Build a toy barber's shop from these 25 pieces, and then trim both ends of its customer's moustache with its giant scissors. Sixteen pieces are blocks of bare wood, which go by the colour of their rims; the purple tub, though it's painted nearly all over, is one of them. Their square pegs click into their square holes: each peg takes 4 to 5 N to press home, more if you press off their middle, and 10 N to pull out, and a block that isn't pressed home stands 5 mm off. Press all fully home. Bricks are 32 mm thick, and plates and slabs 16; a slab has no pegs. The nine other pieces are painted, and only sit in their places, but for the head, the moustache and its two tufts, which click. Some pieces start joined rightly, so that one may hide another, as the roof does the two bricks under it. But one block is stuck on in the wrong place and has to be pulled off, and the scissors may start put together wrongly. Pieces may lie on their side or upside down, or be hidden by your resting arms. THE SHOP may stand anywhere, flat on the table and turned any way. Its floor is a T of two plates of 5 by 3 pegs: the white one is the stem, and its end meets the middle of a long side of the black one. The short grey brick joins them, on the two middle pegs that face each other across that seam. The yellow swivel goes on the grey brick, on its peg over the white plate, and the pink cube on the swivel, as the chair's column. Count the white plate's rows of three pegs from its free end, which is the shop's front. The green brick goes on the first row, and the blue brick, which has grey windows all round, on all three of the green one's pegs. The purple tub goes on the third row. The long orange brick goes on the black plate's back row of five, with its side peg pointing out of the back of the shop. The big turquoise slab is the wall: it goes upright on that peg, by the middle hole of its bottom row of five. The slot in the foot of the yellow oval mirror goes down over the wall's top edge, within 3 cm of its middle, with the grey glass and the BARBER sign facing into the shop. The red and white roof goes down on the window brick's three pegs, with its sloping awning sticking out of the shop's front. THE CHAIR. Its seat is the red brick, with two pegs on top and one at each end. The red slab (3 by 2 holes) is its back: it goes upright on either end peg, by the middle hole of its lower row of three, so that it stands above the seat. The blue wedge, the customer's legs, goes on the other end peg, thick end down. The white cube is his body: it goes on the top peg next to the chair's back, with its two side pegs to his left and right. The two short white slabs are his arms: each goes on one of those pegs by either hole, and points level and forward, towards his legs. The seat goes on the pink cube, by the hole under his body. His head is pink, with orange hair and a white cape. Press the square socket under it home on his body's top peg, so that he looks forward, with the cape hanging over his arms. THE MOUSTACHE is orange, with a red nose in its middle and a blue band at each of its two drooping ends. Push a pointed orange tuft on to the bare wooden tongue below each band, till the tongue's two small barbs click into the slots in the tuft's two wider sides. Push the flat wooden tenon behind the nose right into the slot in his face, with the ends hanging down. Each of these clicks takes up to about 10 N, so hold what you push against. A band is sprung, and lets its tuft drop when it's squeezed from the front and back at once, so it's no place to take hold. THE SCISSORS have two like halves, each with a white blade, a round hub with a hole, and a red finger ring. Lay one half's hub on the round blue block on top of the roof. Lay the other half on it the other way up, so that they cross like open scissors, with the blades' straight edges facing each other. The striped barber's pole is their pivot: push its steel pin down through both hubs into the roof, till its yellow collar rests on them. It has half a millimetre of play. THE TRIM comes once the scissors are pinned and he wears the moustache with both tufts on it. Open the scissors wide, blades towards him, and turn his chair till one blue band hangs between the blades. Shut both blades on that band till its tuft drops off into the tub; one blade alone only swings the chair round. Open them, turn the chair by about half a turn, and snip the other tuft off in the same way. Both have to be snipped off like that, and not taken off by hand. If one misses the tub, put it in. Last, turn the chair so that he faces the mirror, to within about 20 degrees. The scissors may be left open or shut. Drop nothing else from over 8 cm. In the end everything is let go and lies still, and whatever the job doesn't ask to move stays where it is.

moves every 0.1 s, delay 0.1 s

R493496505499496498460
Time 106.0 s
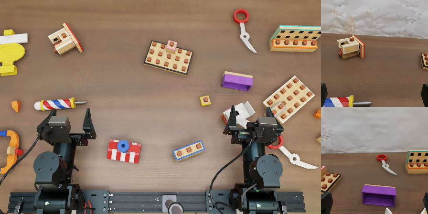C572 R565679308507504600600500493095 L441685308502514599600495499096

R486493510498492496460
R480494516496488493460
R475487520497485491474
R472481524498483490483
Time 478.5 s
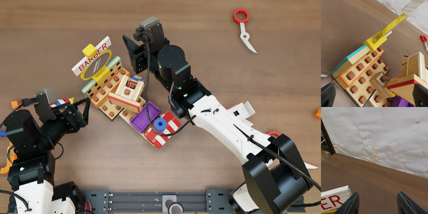C572 R484656353442513580581517556041 L446682313536547581582443497079

R538483515487510503500
R539484512488511503500
R541485510488512503500
R541485508488512503500
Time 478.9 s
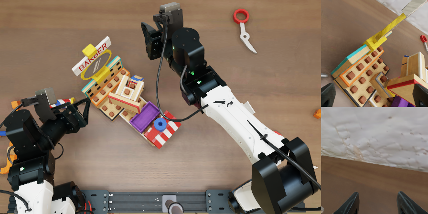C572 R497656360452522585587525543041 L446682313536547581582443497079

R544483507489514504500
R546482505489514504500
R546482503489515504500
R548481501489515504500
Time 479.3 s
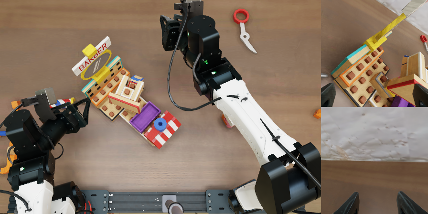C572 R510656365462532587591532527041 L446682313536547581582443497079

R548482498489515504500
R544483495490514504500
R544483492490514504500
R545483489489515505500
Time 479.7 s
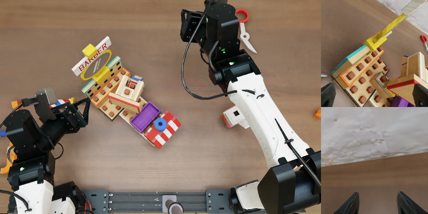C572 R524655367474541588592538510041 L446682313536547581582443497079

R542482488490514505500
R544481485491514505500
R544482482490515505500
R540483481491513505500
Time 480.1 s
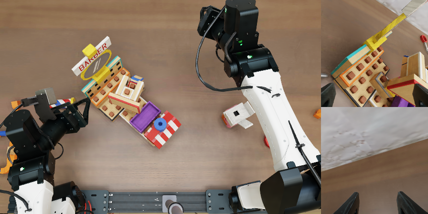C572 R535654366482548586590542495041 L446682313536547581582443497079

R540482479491514505500
R541483475491515505500
R536483476492513505500
R537483472491514505500
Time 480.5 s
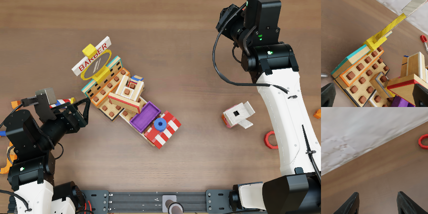C572 R548653363492556583586546478041 L446682313536547581582443497079

R537483470491515506500
R533484471492514505500
R534488468491515505500
R535493466491516506500
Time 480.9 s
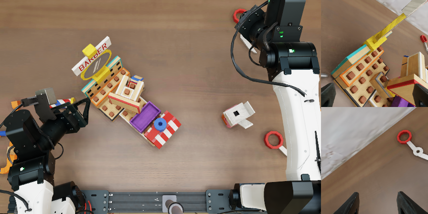C572 R560651359500563578579548461041 L446682313536547581582443497079

R530494469492514505500
R529501469492514505500
R527507470491514505500
R526510471491514505500
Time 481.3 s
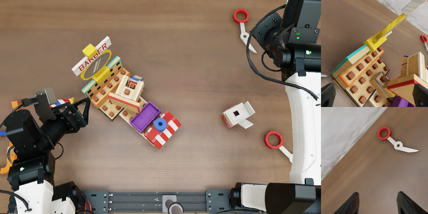C572 R571654352508570571568548445041 L446682313536547581582443497079

R528517469490515505500
R527523468489516506500
R525522469490515505500
R525520467491516506500
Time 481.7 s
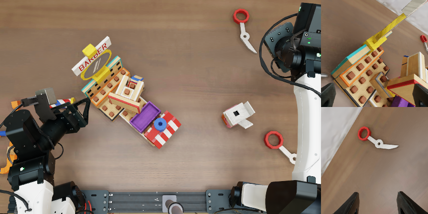C572 R580661346513577562555546431041 L446682313536547581582443497079

R526518466491517506500
R522512469493515505500
R521513467493515505500
R520516465492516505500
